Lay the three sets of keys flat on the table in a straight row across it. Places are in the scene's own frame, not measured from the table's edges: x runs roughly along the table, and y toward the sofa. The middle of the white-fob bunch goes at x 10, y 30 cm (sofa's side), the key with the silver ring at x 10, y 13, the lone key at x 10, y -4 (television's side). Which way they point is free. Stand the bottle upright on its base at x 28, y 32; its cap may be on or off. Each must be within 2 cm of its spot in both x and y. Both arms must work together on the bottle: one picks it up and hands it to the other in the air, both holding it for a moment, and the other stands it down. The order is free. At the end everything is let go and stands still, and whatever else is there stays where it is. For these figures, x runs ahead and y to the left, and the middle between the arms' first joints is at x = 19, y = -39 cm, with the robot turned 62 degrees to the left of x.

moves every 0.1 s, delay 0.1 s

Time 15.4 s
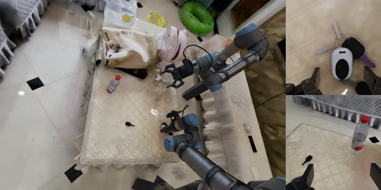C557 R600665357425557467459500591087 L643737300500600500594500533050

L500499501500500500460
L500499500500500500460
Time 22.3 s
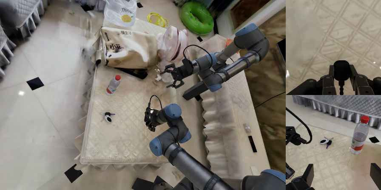C557 R600665357425557467459500591087 L609723305500600500518500598026

L533529499
L520532500
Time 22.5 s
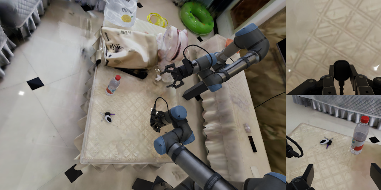C557 R600665357425557467459500591087 L617728305500600500517500599026

L507528499
L504522500
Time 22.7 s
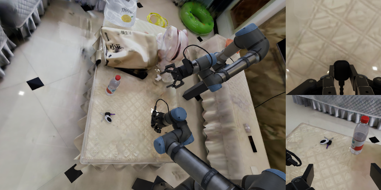C557 R600665357425557467459500591087 L618733305500600500517500599026

L501511499
L500505500
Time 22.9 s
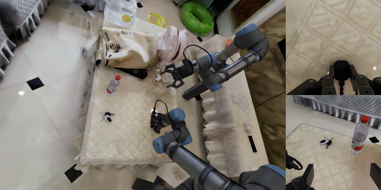C557 R600665357425557467459500591087 L618736305500600500517500599026

hold
hold
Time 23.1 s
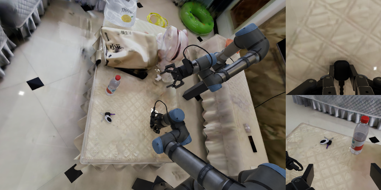C557 R600665357425557467459500591087 L618736305500600500517500599026

hold
L500500500500500500540
L500499500500500500540
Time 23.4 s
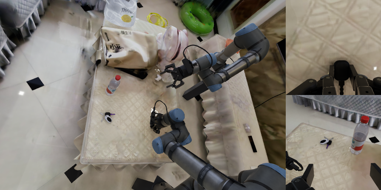C557 R600665357425557467459500591087 L618736305500600500517500599026

L501486499500500500540
L502472499500500500540
